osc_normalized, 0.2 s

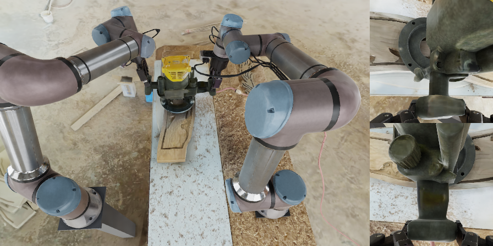R 495 -174 167, -15 15 -98, 99 1 -15, 63. L 520 122 172, -37 -23 -90, -92 -2 38, 60. Camera -188 -8 990, 51 -3 -86, -5 -100 1

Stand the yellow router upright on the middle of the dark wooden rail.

[0.000, -0.002, -0.003, 0.000, 0.000, 0.000, 0.48, 0.000, 0.000, -0.004, 0.000, 0.000, 0.000, 0.54]
